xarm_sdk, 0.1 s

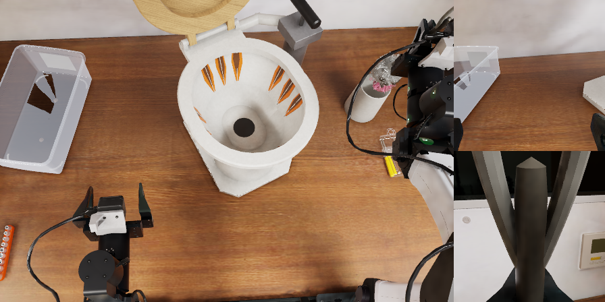R 475 -342 351, 97 -19 14, -19 -98 -2, 11. L 245 257 169, 99 6 -12, 5 -100 -7, 94. Camera 21 54 901, 38 -3 -92, -5 -100 1
right.set_servo_cartesian([475.4, -341.9, 350.7, -9.9, -81.7, 178.6])
right.set_gripper_position(102)
left.set_servo_cartesian([245.3, 257.0, 168.8, -148.3, -82.1, -28.6])
left.set_gripper_position(850)

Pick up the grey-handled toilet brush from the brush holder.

right.set_servo_cartesian([463.5, -338.4, 366.3, -7.1, -79.4, 176.2])
right.set_gripper_position(0)
left.set_servo_cartesian([245.3, 257.0, 168.9, -148.2, -82.1, -28.7])
